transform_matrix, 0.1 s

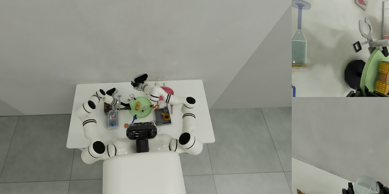R 551 14 290, 72 36 -60, 42 -91 -3, 49. L 405 88 114, 0 -55 -84, 1 -84 55, 6. Camera -187 -10 1438, 46 -3 -89, -9 -100 -1
right matrix: 0.549 0.424 0.720 0.551 0.232 -0.905 0.356 0.014 0.803 -0.029 -0.595 0.290; gripper: 0.049
left matrix: 1.000 0.006 0.004 0.405 0.007 -0.836 -0.549 0.088 -0.001 0.549 -0.836 0.114; gripper: 0.006

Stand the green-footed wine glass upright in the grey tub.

right matrix: 0.635 0.493 0.595 0.508 0.291 -0.866 0.407 -0.019 0.716 -0.086 -0.693 0.295; gripper: 0.008
left matrix: 1.000 0.006 0.003 0.405 0.007 -0.836 -0.549 0.088 -0.001 0.549 -0.836 0.114; gripper: 0.000
